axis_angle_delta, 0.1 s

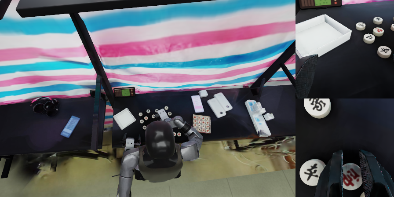R 271 -53 12, 46 21 -86, 41 -91 0, 16. L 164 147 79, 95 -13 -29, -15 -99 -3, 82. Camera -112 50 1071, 47 -1 -88, -6 -100 -2

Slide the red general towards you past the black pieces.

right position: -1.5 -0.3 0.4; rotation: 0.07 -0.08 -0.99 7.4; gripper: 1.5
left position: 0.0 0.0 0.0
